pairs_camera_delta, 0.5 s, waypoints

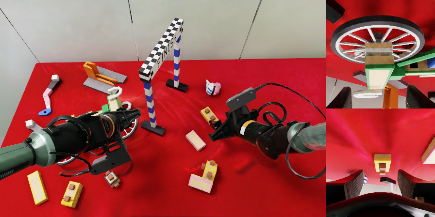R 182 34 722, -31 -16 94, -87 44 -22, 55. L -136 35 639, -5 -9 99, -92 39 -1, 48. Camera 693, -4 -52 -85

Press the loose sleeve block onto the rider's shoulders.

R: position x=-15 y=-3 z=+41 rotation rx=+0.1 ry=-0.3 rz=-1.1 grip=-1 | L: position x=+0 y=+0 z=+0 grip=+1
